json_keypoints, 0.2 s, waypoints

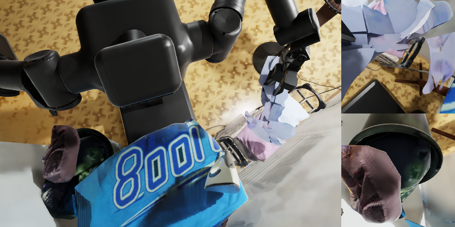R -110 -496 -151, 80 -18 -58, 56 -13 82, 102. L 117 508 72, 35 -24 -91, -63 -78 -4, 41. Camera 270 11 938, -20 6 -98, 27 96 0
{"right": {"points": [-205.6, -473.9, -81.2, -144.7, -487.7, -200.6, -75.6, -503.7, -100.7]}, "left": {"points": [74.8, 536.4, 180.8, 97.3, 484.3, 70.7, 135.7, 531.6, 73.1]}}

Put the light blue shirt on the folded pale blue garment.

{"right": {"points": [-205.4, -473.8, -81.2, -144.7, -487.6, -200.9, -75.2, -503.5, -100.3]}, "left": {"points": [74.7, 546.4, 176.4, 111.9, 514.0, 66.5, 123.6, 530.1, 67.5]}}
